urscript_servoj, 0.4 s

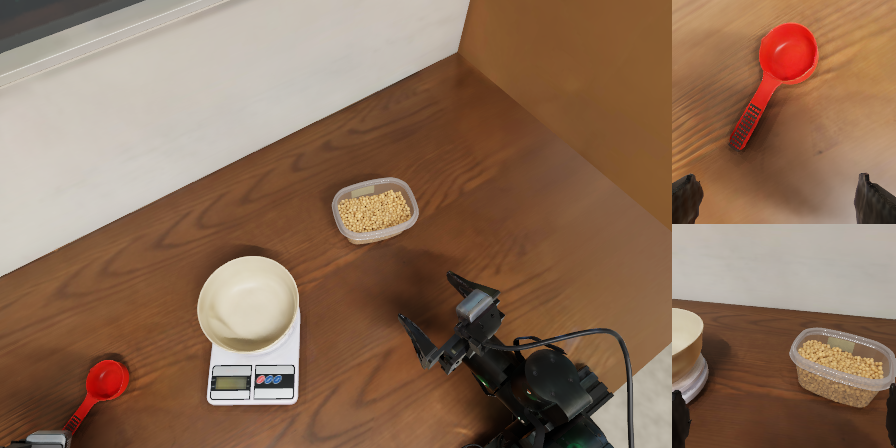R joints -2 2 1 -5 -7 -5, 244 -234 188, 99 10 -10, 11 -99 9, 90. L joints 18 77 48 -27 21 49, 335 301 140, 61 -17 -78, -52 -83 -22, 71. Camera 146 -7 792, 40 -27 -88, -55 -84 0
servoj([-0.0286, 0.0268, 0.0209, -0.0884, -0.1306, -0.0842]) # right
rq_move(0) # right
servoj([0.3226, 1.3499, 0.8320, -0.4653, 0.3639, 0.8478]) # left
rq_move(52) # left

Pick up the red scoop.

servoj([0.2560, 1.7085, 1.2938, -0.8173, 0.2978, 1.1180]) # left
rq_move(78) # left
